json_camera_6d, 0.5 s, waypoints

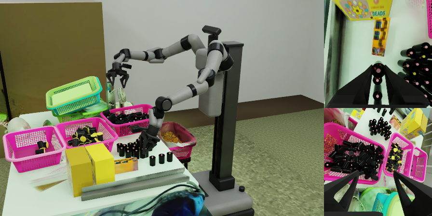R -260 -136 1928, 11 96 -27, -67 -13 -73, 83. L -90 204 1545, -42 90 12, -42 -30 86, 29. Camera 807, 0 -94 -34
{"right": {"position": [-0.260, -0.136, 1.928], "rotation": [0.732, -0.263, -0.629, -0.672, -0.126, -0.730], "gripper": 0.083}, "left": {"position": [-0.090, 0.204, 1.545], "rotation": [-0.807, -0.307, -0.505, -0.419, -0.304, 0.855], "gripper": 0.029}}

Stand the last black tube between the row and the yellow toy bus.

{"right": {"position": [-0.260, -0.136, 1.928], "rotation": [0.732, -0.263, -0.629, -0.672, -0.126, -0.730], "gripper": 0.084}, "left": {"position": [-0.091, 0.222, 1.546], "rotation": [-0.804, -0.314, -0.504, -0.417, -0.306, 0.856], "gripper": 0.025}}
